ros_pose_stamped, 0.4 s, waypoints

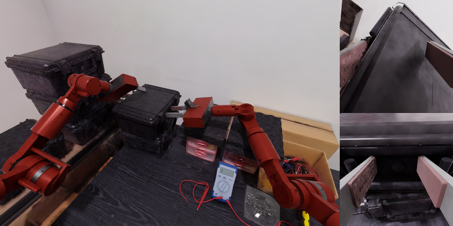R 691 -9 208, 41 86 -31, 90 -43 -1, 48. L 799 152 242, 71 -47 -53, -13 -82 56, 71. Base. Head 0 35. Camera 107 -1 623, 81 0 -59, 0 -100 0
right_pose: {position: {x: 0.6907, y: -0.0091, z: 0.2084}, orientation: {x: -0.685, y: -0.428, z: -0.497, w: 0.317}}
right_gripper: {position: 0.0478}
left_pose: {position: {x: 0.7995, y: 0.1521, z: 0.2419}, orientation: {x: 0.872, y: 0.055, z: 0.387, w: 0.295}}
left_gripper: {position: 0.0709}
base: {forward: 0.0000, left: 0.0000, turn_left: 0.000}
head: {pan: 0.000, tilt: 0.618}

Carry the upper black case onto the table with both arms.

right_pose: {position: {x: 0.6927, y: -0.0088, z: 0.2083}, orientation: {x: -0.685, y: -0.428, z: -0.497, w: 0.316}}
left_pose: {position: {x: 0.7973, y: 0.1489, z: 0.2407}, orientation: {x: 0.870, y: 0.059, z: 0.387, w: 0.299}}
left_gripper: {position: 0.0538}
head: {pan: 0.000, tilt: 0.617}
